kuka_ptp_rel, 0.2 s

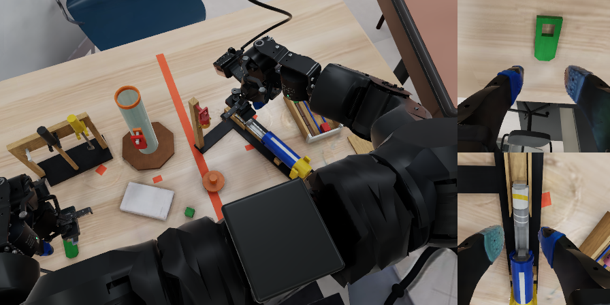R joints 45 23 -59 58 49 -6 -70, 343 -138 65, 9 2 -100, 38 -93 2, 33. L joints -16 -44 27 67 -50 4 80, 214 307 43, -17 2 -99, 2 -100 -3, 38. Camera -46 67 798, 39 -16 -91, -37 -93 0

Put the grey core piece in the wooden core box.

R: PTP_REL {A1 -0.07, A2 -1.30, A3 -0.20, A4 -2.99, A5 -0.31, A6 0.87, A7 1.77}
R: GRIP(32.9)
L: GRIP(38.6)
